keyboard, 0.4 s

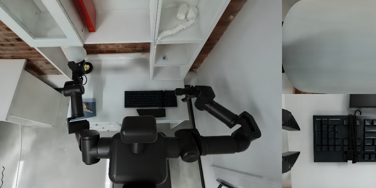R 326 1080 385, -7 99 15, -1 -15 99, 48. L -529 1027 696, -22 36 91, 97 1 23, 26. Camera 1154, -1 94 35, 100 1 0

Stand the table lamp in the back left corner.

R> z2 L> a1 f9 x26
